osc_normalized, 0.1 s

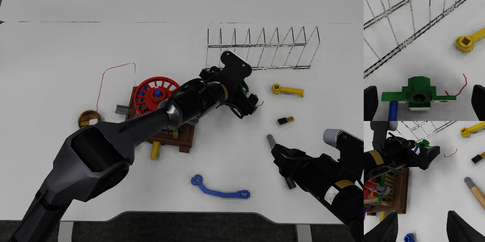R 219 -211 211, 71 32 -63, -12 -83 -54, 49. L 451 -142 66, 53 -48 -70, -67 -74 0, 93. Camera -7 -10 853, 42 1 -91, 2 -100 -1

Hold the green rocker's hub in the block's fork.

[0.000, 0.000, 0.000, 0.000, 0.000, 0.000, 0.01, 0.000, 0.000, 0.000, 0.000, 0.000, 0.000, -0.85]
